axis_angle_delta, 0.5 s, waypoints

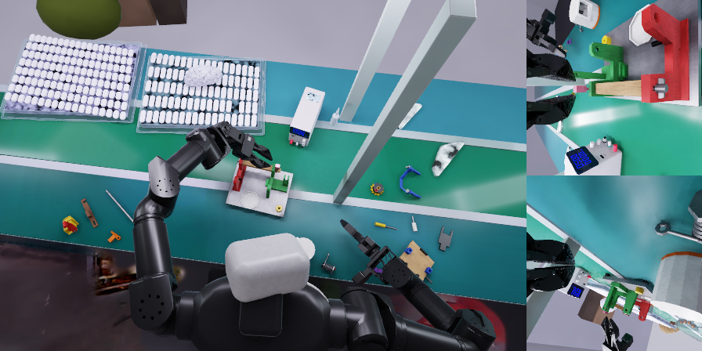R 337 -297 83, 72 58 -38, 5 50 86, 0. L 541 1 163, -13 -69 -71, 98 -20 1, 21. Camera 49 -5 1389, 34 2 -94, 5 -100 0

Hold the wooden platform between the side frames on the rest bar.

right position: -2.7 -2.4 0.5; rotation: -0.25 0.02 0.97 7.9
left position: 0.0 0.0 0.0; rotation: 0.98 0.11 -0.17 0.1; gripper: 2.2
